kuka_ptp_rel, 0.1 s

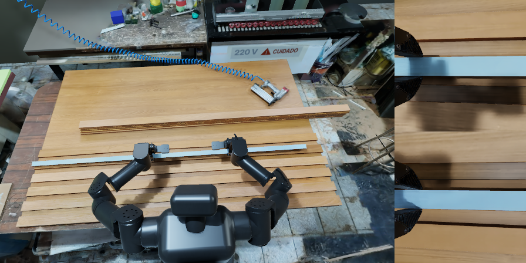R joints -39 -39 53 -94 38 41 73, 517 -241 60, 24 0 -97, 97 1 24, 29. L joints -49 45 -67 -96 -24 46 -64, 513 258 58, 23 1 -97, -97 -1 -23, 29. Camera -108 -2 1424, 50 -3 -87, -6 -100 0

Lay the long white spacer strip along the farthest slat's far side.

R: PTP_REL {A1 -1.67, A2 1.66, A3 0.07, A4 3.97, A5 -0.43, A6 -1.99, A7 -1.07}
R: GRIP(23.0)
L: PTP_REL {A1 -1.17, A2 -1.77, A3 0.00, A4 3.88, A5 0.08, A6 -2.07, A7 0.58}
L: GRIP(18.4)
